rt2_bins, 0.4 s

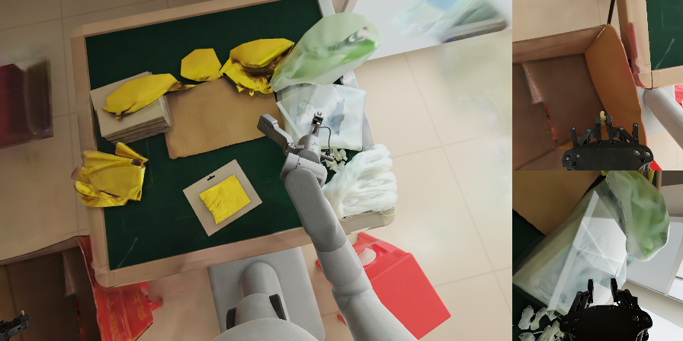R 501 -299 81, 62 -45 -65, 53 -37 76, 27. L 177 563 93, 24 -28 -93, -11 -96 26, 8. Camera 284 -70 703, 19 -4 -98, -24 -97 -1

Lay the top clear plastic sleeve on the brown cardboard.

0 138 125 125 131 130 129 156 128 128 128 128 128 128 234
